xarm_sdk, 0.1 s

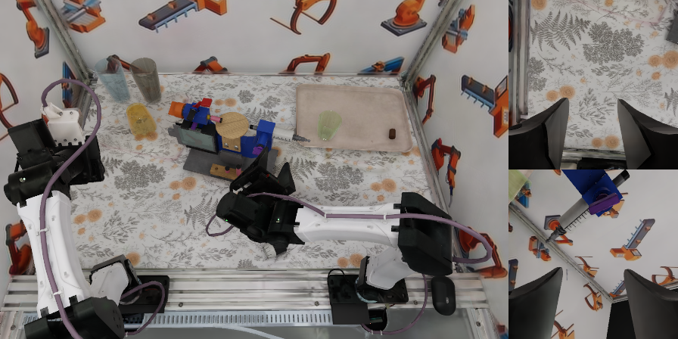R 253 -58 240, 96 -6 -27, 22 74 64, 66. L 237 376 234, 70 6 -71, 9 -100 0, 51. Camera -172 7 954, 49 -2 -87, -1 -100 2
right.set_servo_cartesian([253.4, -57.5, 240.3, 112.9, 46.3, 103.4])
right.set_gripper_position(588)
left.set_servo_cartesian([236.9, 376.1, 234.1, 179.7, -45.0, 5.4])
left.set_gripper_position(457)

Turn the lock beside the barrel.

right.set_servo_cartesian([260.1, -43.9, 232.0, 117.3, 63.1, 103.6])
right.set_gripper_position(586)
left.set_gripper_position(466)
